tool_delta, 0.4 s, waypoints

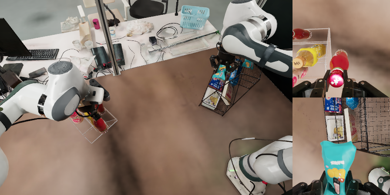R 390 627 541, 15 98 -11, 82 -19 -53, 40. L -250 697 324, 1 100 -1, 71 -2 -70, 27. Camera 1047, 0 85 53, 100 0 0

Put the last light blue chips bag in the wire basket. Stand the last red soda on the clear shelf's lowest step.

R543548463491503494460 L583457531502499497473
